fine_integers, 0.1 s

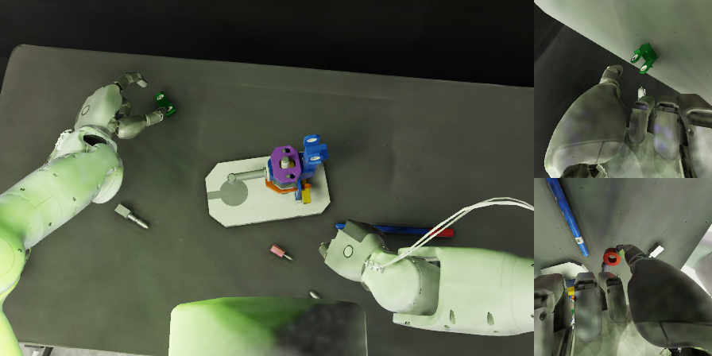R 318 -148 56, 16 -20 -97, -77 -63 0, 26, tips -50 -73 198, -48 -109 198, -29 -73 101, -9 -77 96, 10 -85 87. L 622 226 73, 41 -57 -71, 81 58 -1, 56, tips -51 64 199, -51 132 198, -23 80 98, -2 81 92, 15 86 84. Camera 175 2 1053, 28 0 -96, 0 -100 0
31812,-14778,5629,27222,-12861,3435,2633,-5002,-7346,19819,-4838,-10874,19789,-2913,-7348,10063,-898,-7672,9602,1048,-8468,8714,62164,22600,7347,10980,21491,-4579,5581,-5131,6414,19857,-5097,13154,19793,-2323,8019,9799,-224,8107,9249,1494,8579,8397

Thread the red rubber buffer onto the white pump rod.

33330,-10315,8606,27262,-12823,3423,0,-5002,-7347,19819,-4838,-10874,19789,-2905,-7334,10078,-901,-7678,9595,1048,-8468,8713,62173,22592,7355,10980,21496,-4569,5482,-5135,6409,19858,-5100,13161,19793,-2316,8008,9812,-224,8108,9248,1494,8580,8396
